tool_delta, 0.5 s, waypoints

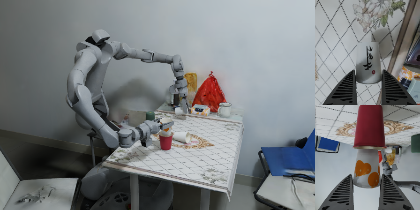R 52 680 1577, 64 4 77, -77 3 64, 82. L 220 781 2034, 23 97 -7, 20 2 98, 75. Camera 868, 0 34 94, 100 0 0

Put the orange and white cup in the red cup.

R549505503500500501497 L500500500500500500496
